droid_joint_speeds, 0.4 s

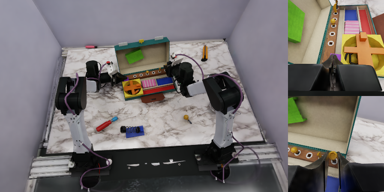R joints 19 119 55 55 -5 -2, 511 -116 85, 91 39 -16, 40 -92 0, 19. L joints -2 125 65 35 71 28, 457 135 60, 26 -96 -15, -97 -25 -8, 0. Camera -127 40 890, 48 -1 -88, -5 -100 -2

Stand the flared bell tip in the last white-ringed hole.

[0.00, 0.07, -0.01, 0.08, 0.00, 0.00, 1.00, 0.00, 0.00, 0.00, 0.00, 0.00, 0.00, 1.00]
